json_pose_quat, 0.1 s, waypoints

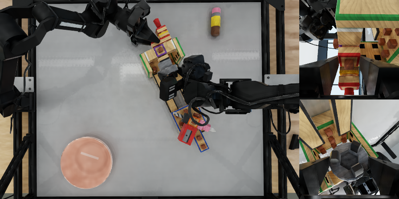R 85 -63 111, 46 63 -62, -36 77 52, 65. L 181 -24 112, -56 -83 -1, 0 2 -100, 31. Camera -5 -6 716, 1 1 -100, -1 -100 -1
{"right": {"position": [0.085, -0.063, 0.111], "rotation": [0.291, -0.099, 0.896, 0.321], "gripper": 0.065}, "left": {"position": [0.181, -0.024, 0.112], "rotation": [0.211, -0.205, -0.681, 0.671], "gripper": 0.031}}

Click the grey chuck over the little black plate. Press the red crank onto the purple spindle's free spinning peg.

{"right": {"position": [0.087, -0.064, 0.113], "rotation": [0.292, -0.098, 0.896, 0.321], "gripper": 0.025}, "left": {"position": [0.181, -0.025, 0.112], "gripper": 0.000}}
